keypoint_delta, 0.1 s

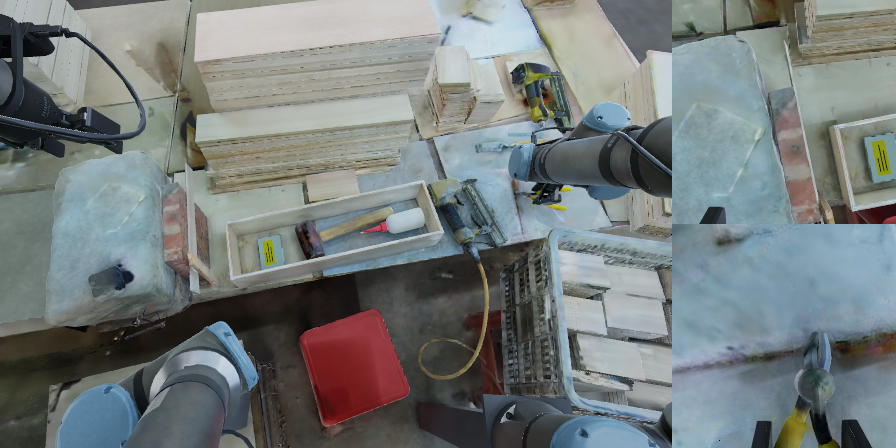R 546 880 497, 0 100 0, 17 0 99, 38. L -394 437 339, -1 96 26, 100 0 4, 87. Camera 938, -2 90 43, 100 3 0

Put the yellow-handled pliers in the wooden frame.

R497497500506500539493500464 L500500500505500500496500500
